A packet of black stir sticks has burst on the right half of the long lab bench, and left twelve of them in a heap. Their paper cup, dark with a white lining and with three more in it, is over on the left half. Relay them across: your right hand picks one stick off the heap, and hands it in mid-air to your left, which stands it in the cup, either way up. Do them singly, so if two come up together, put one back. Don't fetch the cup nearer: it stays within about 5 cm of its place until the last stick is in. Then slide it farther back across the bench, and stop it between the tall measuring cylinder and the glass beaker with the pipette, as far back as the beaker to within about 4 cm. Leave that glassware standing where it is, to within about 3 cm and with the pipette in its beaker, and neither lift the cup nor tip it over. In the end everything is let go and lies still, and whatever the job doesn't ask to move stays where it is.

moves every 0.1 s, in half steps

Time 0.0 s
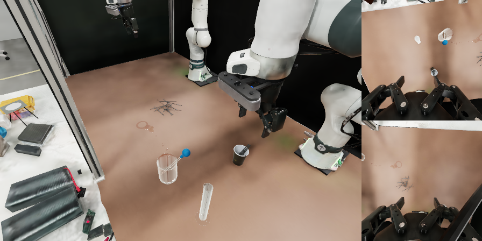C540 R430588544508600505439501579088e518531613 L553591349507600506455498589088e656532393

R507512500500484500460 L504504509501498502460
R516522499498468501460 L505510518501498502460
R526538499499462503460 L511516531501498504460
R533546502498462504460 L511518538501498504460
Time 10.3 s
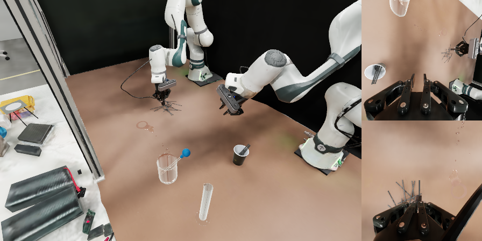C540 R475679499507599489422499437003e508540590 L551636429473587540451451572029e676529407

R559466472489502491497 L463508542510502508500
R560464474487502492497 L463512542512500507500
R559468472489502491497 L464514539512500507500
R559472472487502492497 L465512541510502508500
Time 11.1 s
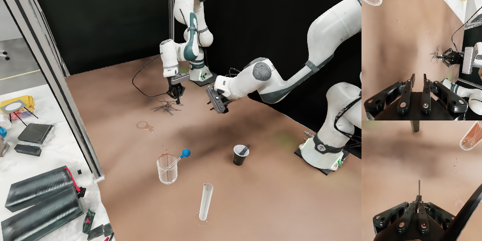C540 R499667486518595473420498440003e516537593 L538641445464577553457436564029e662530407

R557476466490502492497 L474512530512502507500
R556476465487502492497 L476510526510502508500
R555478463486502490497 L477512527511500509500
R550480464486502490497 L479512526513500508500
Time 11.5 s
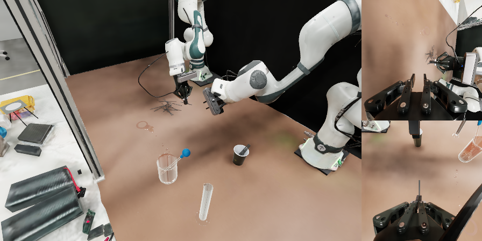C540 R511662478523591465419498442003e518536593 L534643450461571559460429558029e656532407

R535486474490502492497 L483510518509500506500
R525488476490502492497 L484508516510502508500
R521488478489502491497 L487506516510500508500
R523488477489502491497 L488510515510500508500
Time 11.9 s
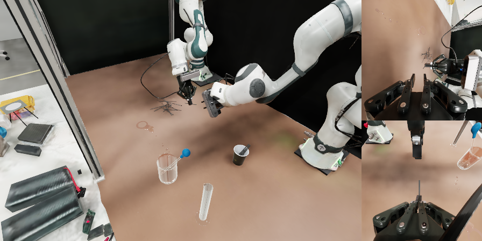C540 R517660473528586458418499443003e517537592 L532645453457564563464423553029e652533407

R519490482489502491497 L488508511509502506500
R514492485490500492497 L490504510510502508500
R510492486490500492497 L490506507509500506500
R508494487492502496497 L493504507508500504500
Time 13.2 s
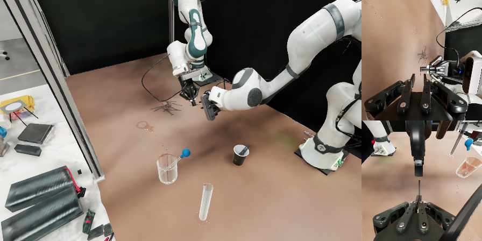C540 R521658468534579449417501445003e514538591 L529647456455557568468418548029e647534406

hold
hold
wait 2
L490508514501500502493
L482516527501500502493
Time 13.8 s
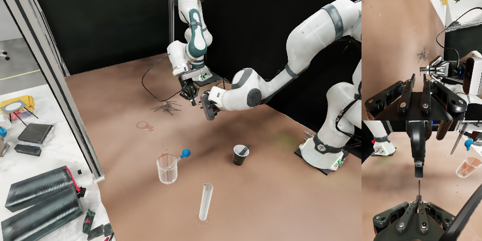C540 R522657468534579449417500445003e514538591 L528648458455557569468418547025e646535407

L480520531501500502486
L481516522500500500491
L490506510501500502488
L496504505500500500494
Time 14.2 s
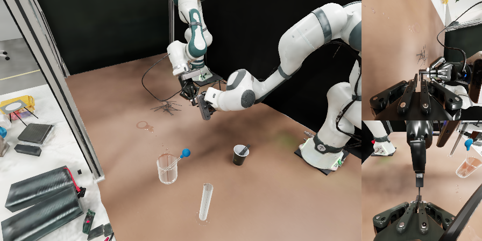C540 R522657468534579449417500445003e514538591 L525651462454556569469417547010e641537407

L499502503500500500488
L501500502500500500493
R500500500500500500514 L501500502500500500495
R500500500500500500513
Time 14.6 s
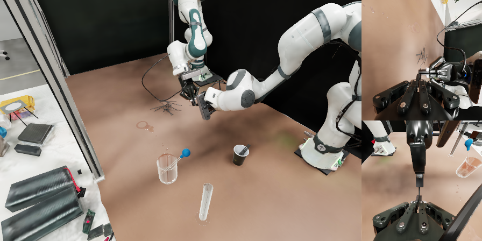C540 R521657468534579449417500444008e514538592 L525651462454556569469417547002e642537407

R487498513500500500513 L511494488496500498500
R476496528499498503500 L518482476495500496500
R461496543501486512500 L529474464488498493498
R460498544500474522500 L536474461483498492498
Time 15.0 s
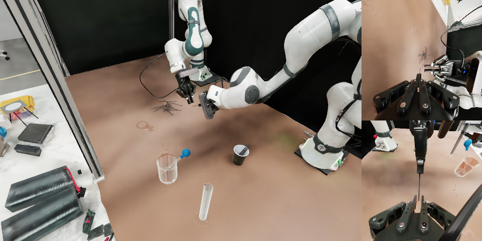C540 R516657474533581451421494439016e516536595 L528648457455562565466421552002e647535407

R453504544501472523500 L544480458482498491498
R445508547503474522500 L547480456484498491498
R459508532502482513500 L534488465489500495498
R461508529503482512500 L536488464488500493498
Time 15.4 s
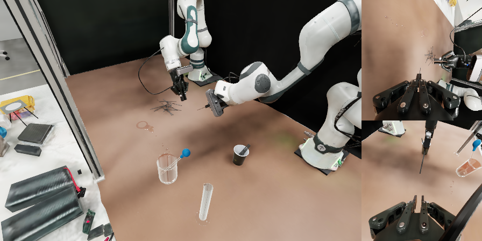C540 R506658482529585456434485427016e518534599 L536644449457570557463429559002e658531407

R454512531502476518500 L541488460487498492498
R455510530503482515500 L537488463488498493498
R456512528503482512500 L541486465489500495498
R453516530504474517500 L542492459486500493498
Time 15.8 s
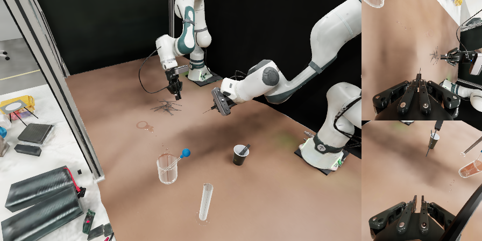C540 R498660487526588460446479419016e517534600 L542642442459575552460434564002e666530407

R456514528503482512500 L536492461488498493498
R456516525502482511500 L541488465488498493498
R454520524503474515500 L545494460486498493498
R457518522503480512500 L537494463488498493498
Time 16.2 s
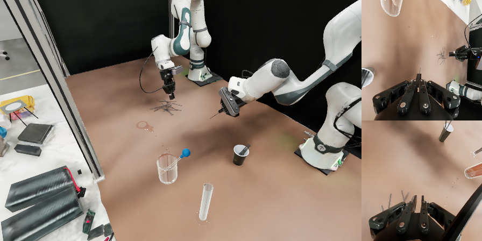C540 R488663493522592466463476410016e515534600 L550641433462582543456443570002e676529408

R454520521505480511500 L540490466488500493498
R451522524505474514500 L542496459486500493498
R457522522505480511500 L539496461488498493498
R455526519504480509500 L544492465488498493498
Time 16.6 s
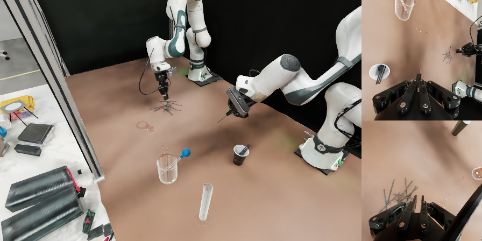C540 R478668498519594472481476405016e510536600 L559639425465587535454452574002e687529410

R453530520505472514500 L545496460486498493498
R459526518505480511500 L537496463487498495498
R459530518504480509500 L539494464488498493498
R455534519505472514500 L542500462484498491498
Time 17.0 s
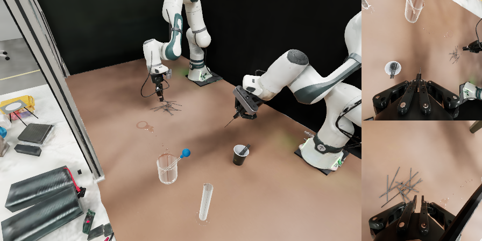C540 R469673503515596478501478403016e505538598 L566638418469591527451461578002e694531413

R462530516507480510500 L534498465488498493498
R468532510507480510500 L531496471487498495498
R471530507506470513500 L531502471483498492498
R478526510506482508500 L524500474487498495498
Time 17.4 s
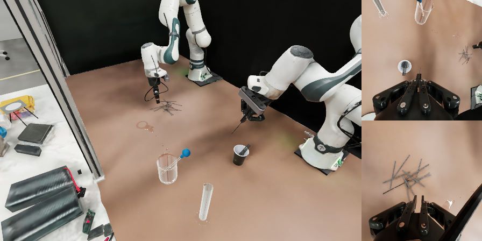C540 R463679506511598484519482403016e500541596 L572638411473595517449471581002e700533417

R478528507506482508500 L523496480489498495498
R482526505507472510500 L523502477486498493498
R487522506507480507500 L519502478488496493498
R488522503507480507500 L516498484489496495498
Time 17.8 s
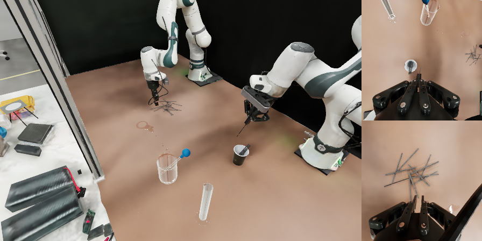C540 R460684507507599489535487407016e497544594 L575638408476597509447479582002e703534420

R489520502508474509500 L518502483487498495498
R494520502507480507500 L515500483487498495498
R491518501506482506500 L513498487488498493498
R491514504507478507500 L512500485488498493498
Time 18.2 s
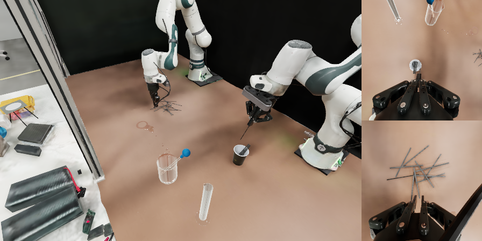C540 R458687507504600494550493414016e496545591 L578638405479598501446488583002e704535423

R496516501510476508500 L510500486486498493498
R497518499507480507500 L511500488488498496498
R494518502506484506500e482514495 L512500485489498495498
R494512502504490502500e481510501 L509500489493498497498
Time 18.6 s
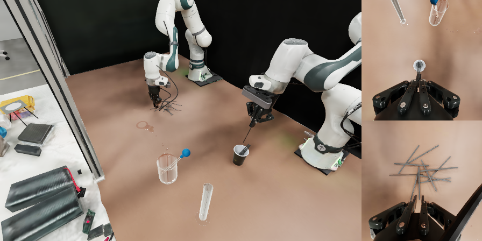C540 R458690508500600499562499421016e495547590 L580638403482598494445496584002e704536425

R493506500 L506502494
R496502501
hold
hold
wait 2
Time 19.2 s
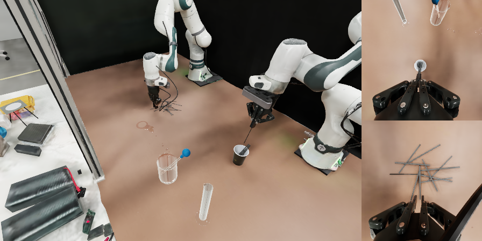C540 R458690508501600500562499422016e493548590 L580638402483598493445496583002e704536425

hold
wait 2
R501516497 L498524494503500501498
R501530497 L494548487506500501498
R499530496 L488572489
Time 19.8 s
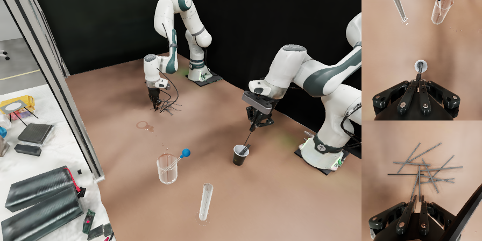C540 R458694508501600500562500422016e492549589 L580644401483598494444495583002e700535424

R497518495 L482572495
R496504498 L484560501
R501506497500498500495 L486560497
R499508498500498500495 L487566495
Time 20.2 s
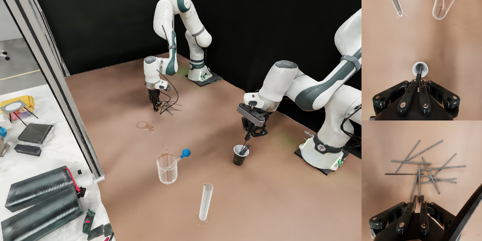C540 R458696507501600500563500422013e491551588 L577658400482598495445494583002e688531420

R499506498e486506505 L488550496
R498502497e486506507 L489534498
R499502498 L492522498
R499504498 L496522501
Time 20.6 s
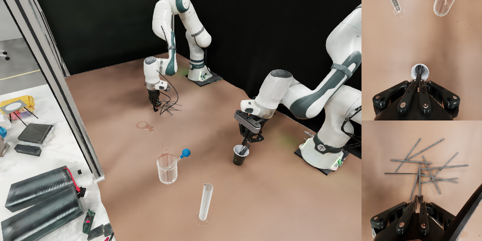C540 R458696507500600500563500422011e489552588 L576665400482598495445494583002e680530417

L496516501
L497502499500500500514
L498500501500500500511
R498502501500502500489 L498488501500500500510
